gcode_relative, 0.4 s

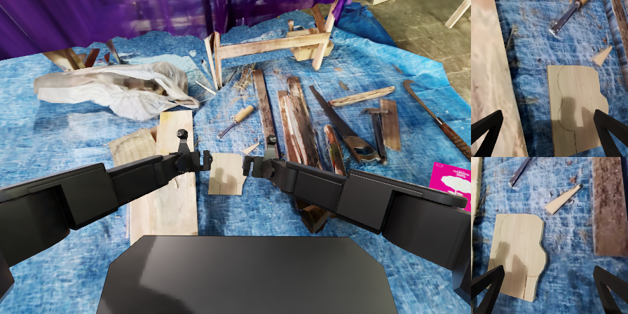R 567 -54 101, 53 29 -80, 7 -95 -30, 99. L 587 162 105, 54 -30 -78, -10 -95 30, 99. Base. Camera 217 23 769, 50 0 -87, 1 -100 0

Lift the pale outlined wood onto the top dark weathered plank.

T1 G91 G1 X1.5 Y5.5 Z-8.2 A0.7 B-0.4 C0.4 S42.2
T2 G91 G1 X3.1 Y-6.6 Z-7.3 A-0.8 B-0.5 C-0.4 S42.8
